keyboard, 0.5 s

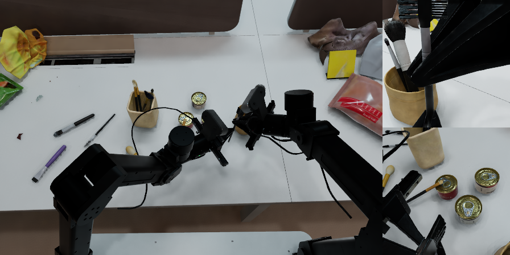R 126 690 368, -78 50 36, 51 18 84, 5. L 113 731 358, 86 17 48, 50 -7 -86, 5. Camera 849, 0 89 45, 100 0 0

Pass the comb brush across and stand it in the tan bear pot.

R> a1 x5 L> a1 s1 z18
